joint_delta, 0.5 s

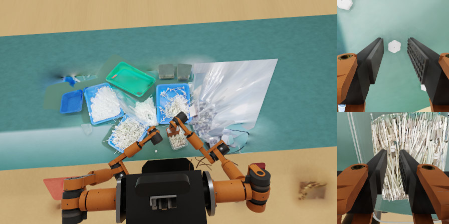R joints 129 -99 -126 -73 16 110 27, 353 -58 55, 0 0 -100, 21 -98 0, 16. L joints -98 -103 150 -89 0 104 -25, 340 75 16, 0 1 -100, -57 -82 -1, 32. Camera 76 -26 1447, 31 -1 -95, -6 -100 -1

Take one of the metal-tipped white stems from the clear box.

R508509480506525493516500 L498499498512497493503501
